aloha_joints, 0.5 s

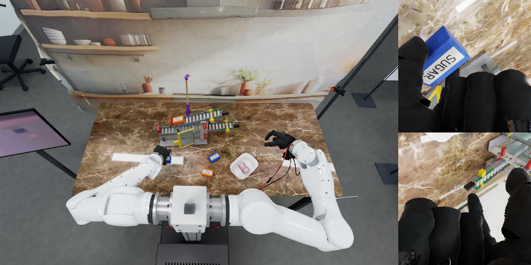R joints -139 -21 133 -104 22 -4 32, 396 -382 269, 13 93 -34, -84 28 47, 45, tips -3 -112 212, 8 -173 198, -24 -127 100, -12 -128 91, 9 -120 81. L joints 85 -34 -46 -124 69 26 -41, 366 189 89, -4 -7 -100, 100 6 -5, 39, tips -30 118 205, -19 165 199, -28 125 101, -16 123 93, 2 118 87. Camera -164 -33 1264, 53 1 -85, 3 -100 0
[1.480, -0.594, -0.809, -2.157, 1.212, 0.449, -0.709, 0.39, -0.030, 0.118, 0.205, -0.019, 0.165, 0.199, -0.028, 0.125, 0.101, -0.016, 0.123, 0.093, 0.002, 0.118, 0.087, -2.418, -0.364, 2.313, -1.807, 0.378, -0.067, 0.559, 0.47, -0.003, -0.112, 0.212, 0.008, -0.173, 0.198, -0.024, -0.127, 0.100, -0.012, -0.128, 0.091, 0.009, -0.120, 0.081]

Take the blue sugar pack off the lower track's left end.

[1.448, -0.661, -0.751, -2.040, 1.284, 0.404, -0.651, 0.31, -0.031, 0.118, 0.205, -0.019, 0.165, 0.199, -0.028, 0.125, 0.101, -0.016, 0.123, 0.093, 0.002, 0.118, 0.086, -2.418, -0.364, 2.313, -1.807, 0.378, -0.067, 0.559, 0.50, -0.003, -0.112, 0.212, 0.009, -0.173, 0.198, -0.024, -0.127, 0.100, -0.012, -0.128, 0.091, 0.009, -0.120, 0.081]
